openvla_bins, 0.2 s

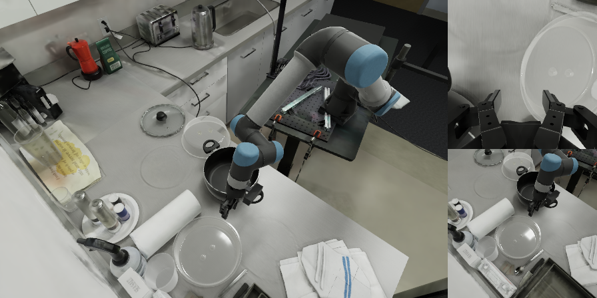R 21 235 988, -18 78 60, -56 42 -71, 56. Camera 1048, 0 -61 -79

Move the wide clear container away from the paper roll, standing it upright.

128 128 128 128 128 128 167
